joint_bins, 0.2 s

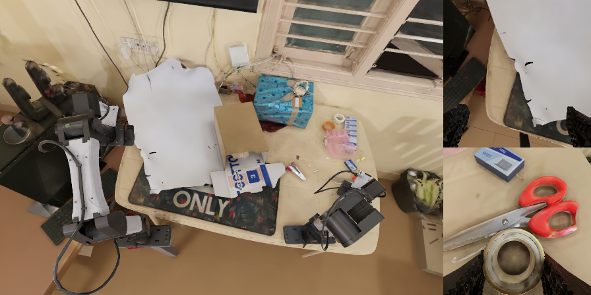R joints -57 72 19 2 -16 -19, 190 -542 20, 55 -36 -75, -54 -84 2, 51. L joints 13 78 99 -85 6 10, 274 379 299, 45 0 -89, 2 -100 1, 94. Camera -152 44 977, 50 -2 -87, -1 -100 2

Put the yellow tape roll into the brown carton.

128 128 128 129 128 128 121 128 128 128 128 128 128 255
